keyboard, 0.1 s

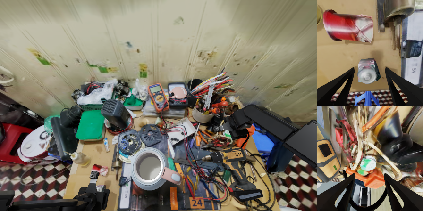R 390 654 227, 22 97 3, -15 0 99, 70. L -268 706 -50, 2 97 25, 100 0 -8, 74. Base. Camera 730, 0 86 50, 100 0 0

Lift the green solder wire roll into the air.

R> d1 f3 w2 i1 L> a1 r1
